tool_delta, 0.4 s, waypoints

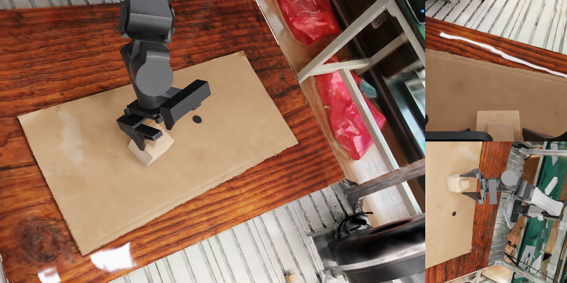R 166 681 335, 53 70 -48, -68 2 -73, 72. Camera 753, 36 83 42, 92 -39 0

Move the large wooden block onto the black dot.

R487502517497503499502
